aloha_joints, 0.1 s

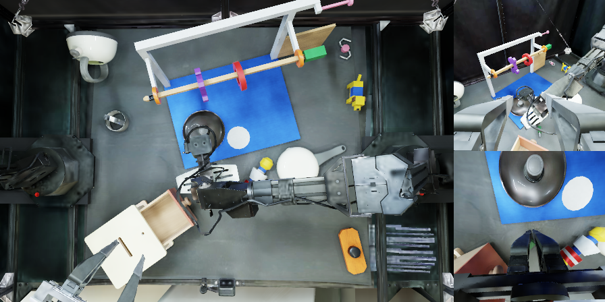R joints 5 37 -15 -17 66 93, -2 46 26, 26 6 -96, 18 -98 -1, 0. L joints -55 3 -11 71 115 -94, -128 149 394, 81 -47 -34, -50 -87 1, 40. Camera 3 -10 870, 6 1 -100, 0 -100 -1
[-0.953, 0.061, -0.185, 1.241, 2.013, -1.633, 0.64, 0.086, 0.647, -0.255, -0.295, 1.145, 1.615, 0.00]

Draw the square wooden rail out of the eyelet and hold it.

[-0.953, 0.061, -0.185, 1.241, 2.013, -1.633, 0.64, 0.089, 0.652, -0.242, -0.306, 1.124, 1.624, 0.00]
